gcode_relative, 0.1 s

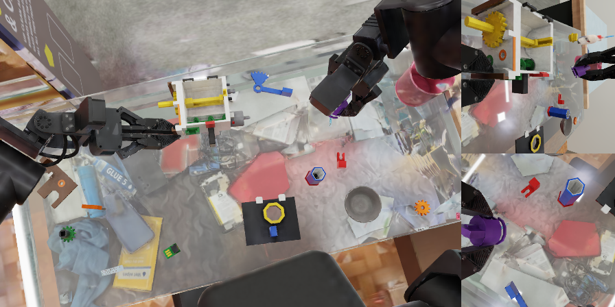R 393 -255 79, -10 7 -99, 84 55 -5, 39. L 412 85 63, -12 -86 -50, -99 14 0, 7. Camera 167 23 961, 20 -5 -98, -24 -97 0

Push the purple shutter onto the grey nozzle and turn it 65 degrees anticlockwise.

T1 G91 G1 X1.0 Y6.8 Z0.1 A1.7 B2.5 C-2.6 S0.0
T2 G91 G1 X0.0 Y0.0 Z0.0 A0.0 B0.0 C0.0 S0.0
